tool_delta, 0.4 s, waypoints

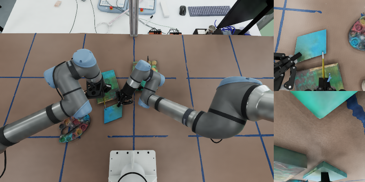R -96 803 193, -48 66 -57, 77 1 -64, 0. L -188 724 242, 1 99 -14, -100 0 -10, 5. Camera 829, 2 94 34, 100 -2 0

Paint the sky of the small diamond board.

R504503503500500501501 L504499466500500500495
